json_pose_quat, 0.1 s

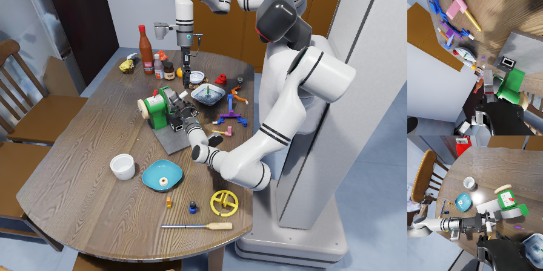R 346 -61 273, -1 25 -97, 36 -90 -23, 31. L 365 -49 170, 42 -89 -17, 74 44 -51, 26. Camera 158 725 807, 11 -70 -71, -99 -15 -1
{"right": {"position": [0.346, -0.061, 0.273], "rotation": [0.123, -0.975, -0.182, -0.020], "gripper": 0.031}, "left": {"position": [0.365, -0.049, 0.170], "rotation": [0.432, 0.224, 0.732, -0.477], "gripper": 0.026}}

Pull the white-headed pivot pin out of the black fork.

{"right": {"position": [0.347, -0.060, 0.268], "rotation": [0.097, -0.974, -0.201, -0.029], "gripper": 0.030}, "left": {"position": [0.365, -0.049, 0.171], "gripper": 0.000}}
